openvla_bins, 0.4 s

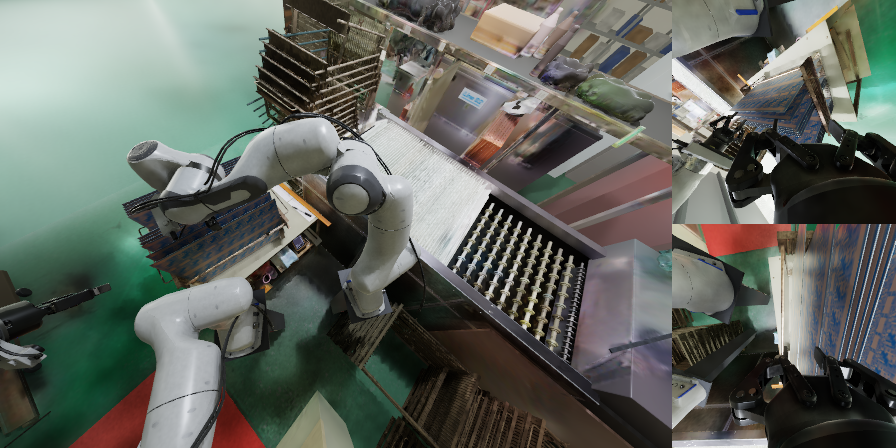R -459 -2 716, -9 47 88, -64 -71 31, 49. L -700 194 560, 23 -19 95, -93 25 27, 87. Camera 1104, 12 -46 -88

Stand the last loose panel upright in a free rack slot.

153 93 97 128 129 128 242 128 128 128 128 128 128 255
